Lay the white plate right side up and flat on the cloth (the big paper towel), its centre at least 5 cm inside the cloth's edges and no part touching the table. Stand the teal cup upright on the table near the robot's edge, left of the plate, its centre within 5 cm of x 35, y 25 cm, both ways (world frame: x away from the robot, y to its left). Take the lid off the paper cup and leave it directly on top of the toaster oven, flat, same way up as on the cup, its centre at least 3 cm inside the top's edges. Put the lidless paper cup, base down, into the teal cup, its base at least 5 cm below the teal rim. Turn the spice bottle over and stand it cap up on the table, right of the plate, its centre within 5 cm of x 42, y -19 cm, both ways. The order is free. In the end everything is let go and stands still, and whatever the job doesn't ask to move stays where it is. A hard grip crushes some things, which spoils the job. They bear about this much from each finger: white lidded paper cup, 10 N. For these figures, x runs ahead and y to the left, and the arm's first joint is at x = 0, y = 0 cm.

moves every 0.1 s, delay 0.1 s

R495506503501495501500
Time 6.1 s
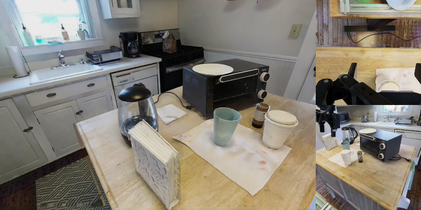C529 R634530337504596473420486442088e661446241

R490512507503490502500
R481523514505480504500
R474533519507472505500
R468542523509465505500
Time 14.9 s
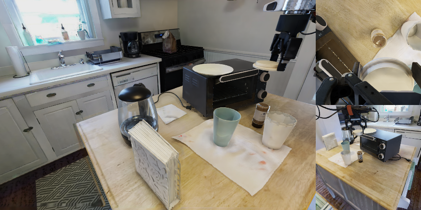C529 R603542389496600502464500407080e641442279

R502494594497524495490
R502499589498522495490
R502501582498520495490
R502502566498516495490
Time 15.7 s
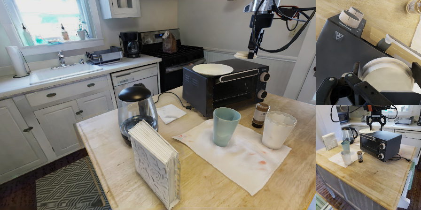C529 R602543422498600500436499423080e621452304

R504494510
R505495508
R505496507
R505497507
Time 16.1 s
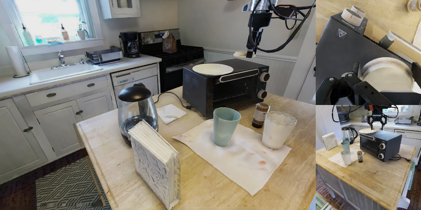C529 R603541424499600500435499424080e620454306

R504499505
R502500503
hold
hold
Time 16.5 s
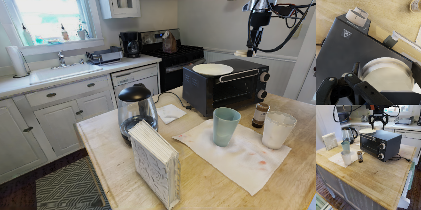C529 R603541425500600499435500424080e620455307

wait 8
R498506504
R496513509
R495522512
R494530516
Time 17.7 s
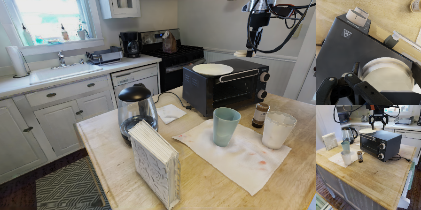C529 R603542425501600499435500424080e619456308

R494532516
R495531515
R495526513
R495521511502498502490
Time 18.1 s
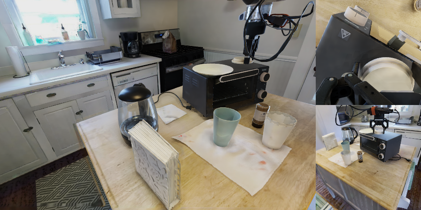C529 R603551427502600497434499425080e617458311

R496513509502498502490
R496508508502498502490
R496505507502498502490
R496504507502498502490
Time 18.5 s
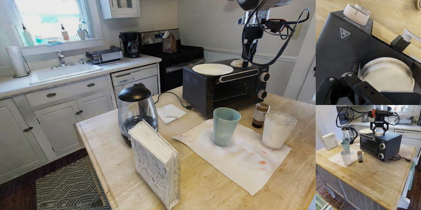C529 R603553428502600497434500425080e616460313

R496504507502498502490
R496504507502498502490
R497504505502498502490
R499504504
R500503502
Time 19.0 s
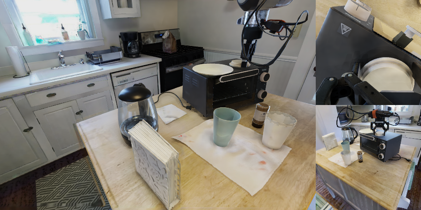C529 R602554429501600499434500424080e616460313

R500502500
hold
hold
hold
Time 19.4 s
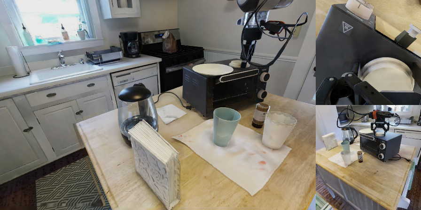C529 R602554430500600500435500424080e616460313

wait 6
R500500498500500500514
R500500498500500500509
R500499498500500500509
R500499499
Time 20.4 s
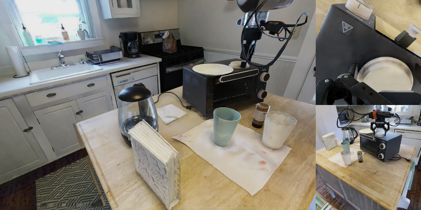C529 R602555430500600500435500424088e617460313

hold
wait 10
R504492497
R507483494
R509469490
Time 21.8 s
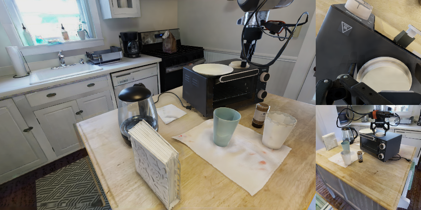C529 R602553429500600500435500424089e617459312

R510458487
R496464468498500500460
R482474451496500500460
R469488435495501500460
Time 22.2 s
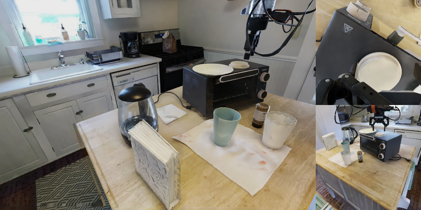C529 R601544426498600501436499423081e620455308

R461497426495502500470
R459501423495502500480
R460501424496502500490
R462504427497503501500
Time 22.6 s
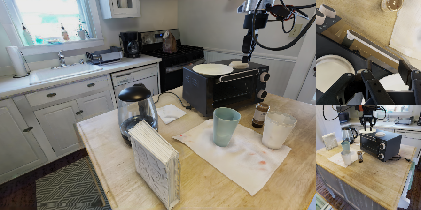C529 R586543403495600494437492423045e623448295

R464508430498503501500
R466520434499503501500
R468530438499503500500
R474537448499503500500
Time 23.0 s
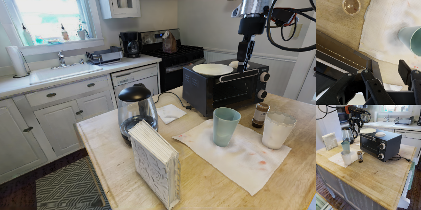C529 R573546385492599491437488423045e627444287

R479541457499503500500
R485534470500504500500
R489527480500504500500
R493513491500504500500
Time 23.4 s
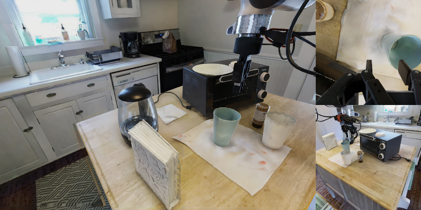C529 R566560369493599489438487423045e628443284

R496504499500504501500
R498498504500504501500
R498497505500504501500
R499496505500504500500
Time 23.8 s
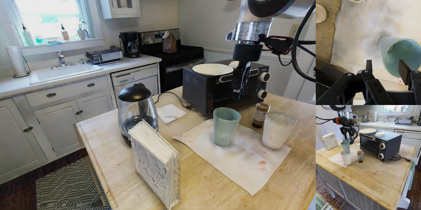C529 R565562368492599489438487423045e627443284

R499497506501504500500
R499497505501503500500
R500497505
R500498504
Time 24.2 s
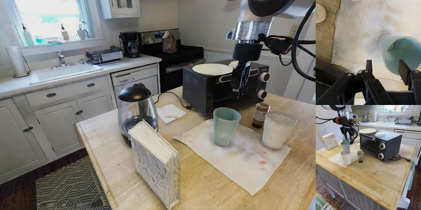C529 R565561368492599490436487424045e627443283

R500499503
R500499502
hold
hold
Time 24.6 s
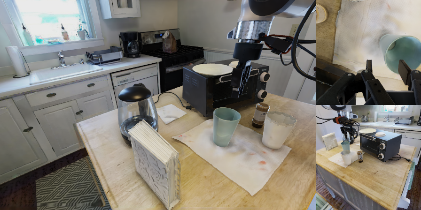C529 R565561369491599490435487425045e627443284

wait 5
R498510499
R495518497
R492530495
R491540494
R492544494
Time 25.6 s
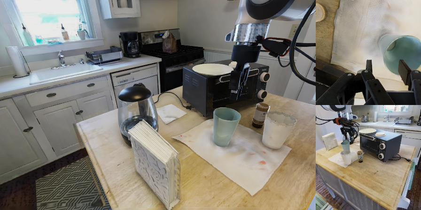C529 R563564368492599490436488424045e626444285

R493544494
R495537495
R496530496
R498520497
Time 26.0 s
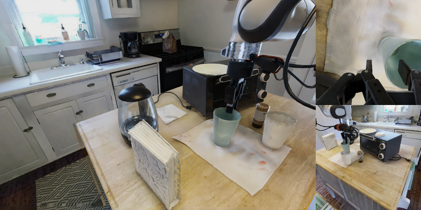C529 R562576367494599490434488426045e620446288

R499512498
R499506498
R499504498
R499504498
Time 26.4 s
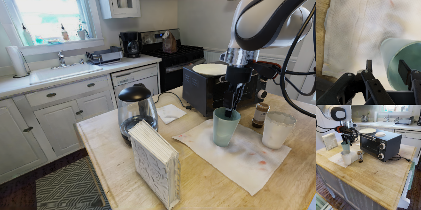C529 R561578367493599490434488426045e618447289

R500504498
R501503498
R501501499
hold
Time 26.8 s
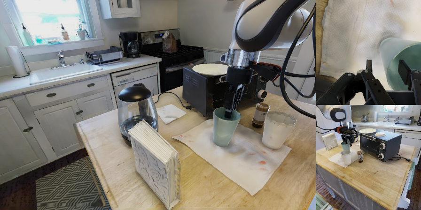C529 R561579366492599490435487425045e618447289

hold
hold
R500499500500501500460
R500499500500501500460
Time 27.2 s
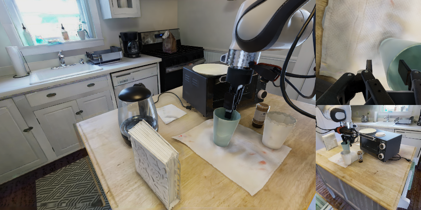C529 R561579366492599490435487425044e618447289

R500499500500500500460
R500499500500500500468
R500499500500500500478
R500499500500500500488
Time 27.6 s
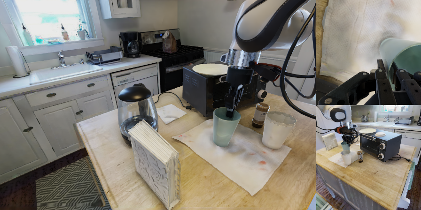C529 R561579366492599490435487425010e618447289

R500499500500500500494
R500499500500500500494
R500488500500500500494
R500477500
R497466490499497500494
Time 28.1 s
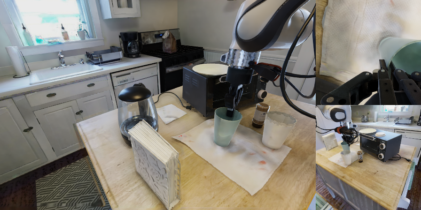C529 R561578366491599491435487425006e619446289

R494459479499494499494
R486466458499486498494
R480477441500481498494
R477489426500476498494
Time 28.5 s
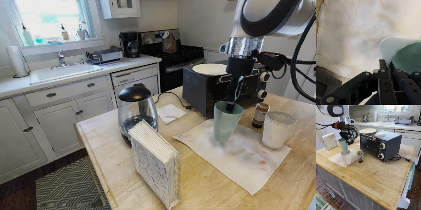C529 R556569359491599489444486419006e624444283

R477496418500474498494
R479498417500472498494
R479498420501472498494
R480497423502471498494
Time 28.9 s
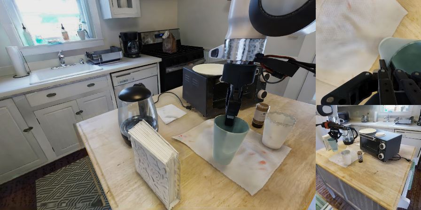C529 R546569337494599486464485408006e626442277

R479497425502471499494
R481497432502474499494
R483498439502476499494
R489508456502482499494
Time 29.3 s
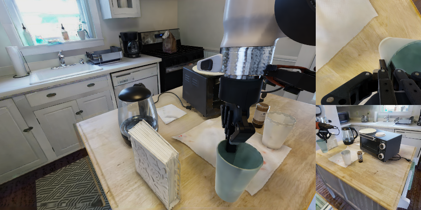C529 R537569313498599486491486401006e627441273

R494517471502486499494
R498523488501492499494
R500528498501496499494
R499527503
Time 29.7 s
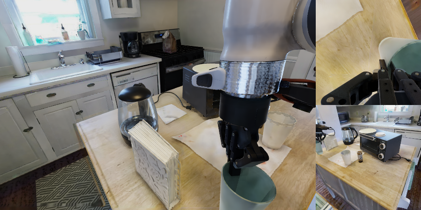C529 R535572302500599486504486401006e626441271

R498525503
R497517502
R497510502
R497505501
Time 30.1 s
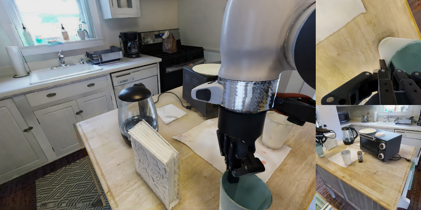C529 R535578303501599487504487401006e622442273

R496502501
R496502501
R497502501
R497502501
R497502501
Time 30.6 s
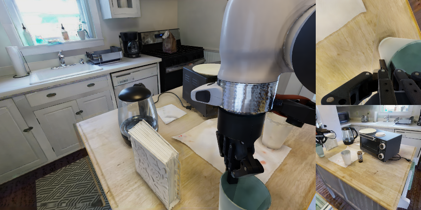C529 R535579303501599487505487401006e621442273

R498501501
R498501501
R498500501
R498499501
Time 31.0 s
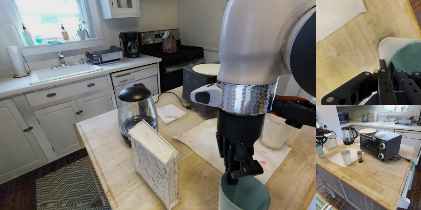C529 R535579303501599487505487401006e621443273

R498499501
hold
hold
hold
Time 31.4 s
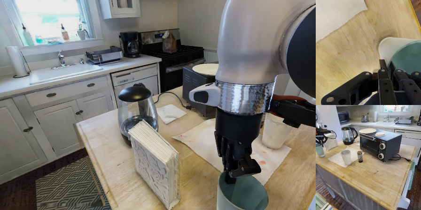C529 R534579303501599487505487401006e620443273

hold
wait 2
R501500499500499500534
R501499499500499500534
R501499499500500500532
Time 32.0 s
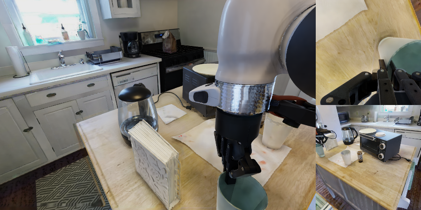C529 R534579303501599487505487401018e620443273

R501499499500500500522
R501499499500500500513
hold
hold
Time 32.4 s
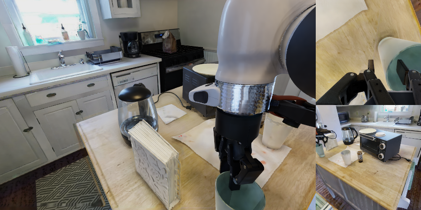C529 R534579303501599487505487401040e620443273

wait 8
R501489499
R501478499
R501463500
R501452502
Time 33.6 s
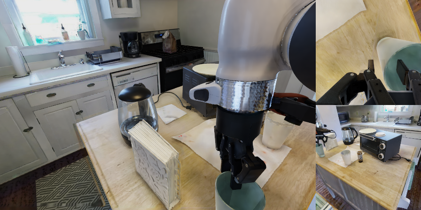C529 R534576303501599486506486401040e623442272

R512459515503500493540
R524470528505500486540
R538490546507500478540
R546506558508499472537
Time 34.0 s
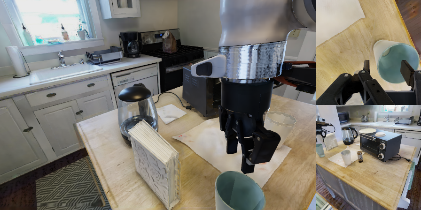C529 R539565305509599487507486401057e628441271

R550516565509499468527
R549523569509499465518
R547525570510499464509
R545526571510498464500
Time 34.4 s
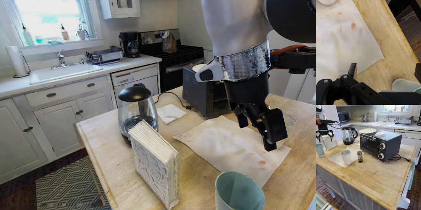C529 R557566321538592494507490401089e622443275

R544525570510498464500
R544524570511498464500
R539521564510498468500
R533519559510498471500
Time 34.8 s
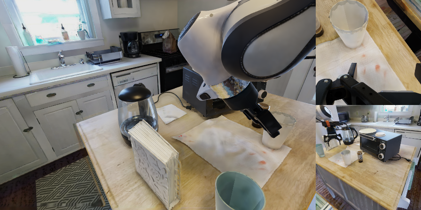C529 R576572340571571501508494400089e607450285

R524515547509498477500
R516512539508499482500
R507508527507499489500
R501504520506499493500
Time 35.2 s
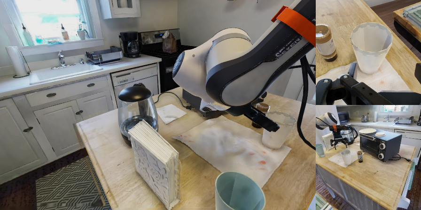C529 R583575349582557504508496400089e598456290

R498502515505499496500
R497500512505499498500
R497501511505499498500
R498501511505499498500
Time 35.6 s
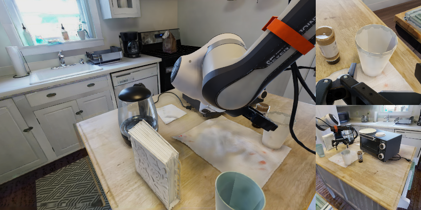C529 R583575351584554505509497400089e596458292

R499502509504500498500
R499503506503500498500
R499503503
R499502501
